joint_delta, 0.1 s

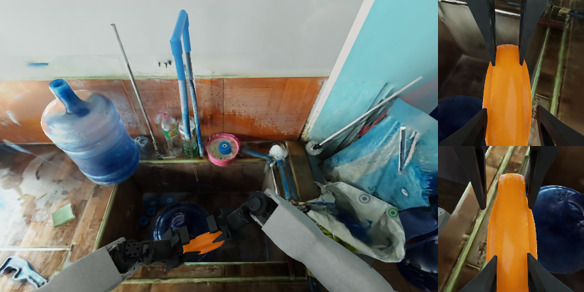R joints -11 -24 46 97 18 -15 70, 362 86 158, -24 67 -70, 94 34 0, 26. L joints -9 61 -39 -111 23 7 25, 335 150 158, 26 -76 -60, -94 -34 1, 47. Torso joints -148. Base. Camera 162 58 897, 61 2 -79, 1 -100 -2

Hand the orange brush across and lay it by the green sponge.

R500500500500500500503490 L501500500501499501500485 B500500500
